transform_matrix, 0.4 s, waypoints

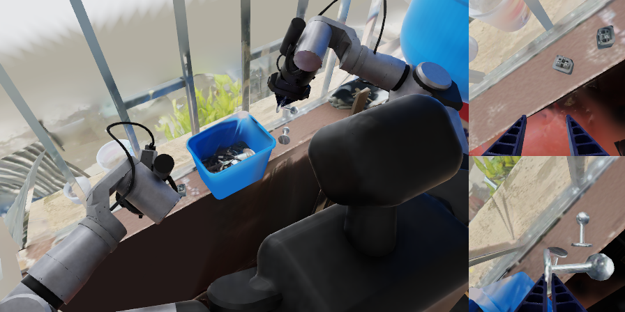R 534 -199 191, 39 -3 -92, -59 -77 -22, 7. L 405 285 155, 53 1 -85, -39 -89 -25, 41. Camera -90 274 884, 56 -28 -78, -45 -89 0
right matrix: 0.706 -0.592 0.389 0.534 -0.632 -0.774 -0.032 -0.199 0.320 -0.223 -0.921 0.191; gripper: 0.007
left matrix: 0.754 -0.391 0.528 0.405 -0.465 -0.885 0.008 0.285 0.464 -0.251 -0.849 0.155; gripper: 0.041

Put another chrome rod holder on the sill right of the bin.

right matrix: 0.702 -0.601 0.383 0.546 -0.637 -0.770 -0.040 -0.287 0.319 -0.216 -0.923 0.107; gripper: 0.000
left matrix: 0.753 -0.391 0.529 0.405 -0.464 -0.886 0.007 0.285 0.466 -0.251 -0.849 0.155; gripper: 0.040
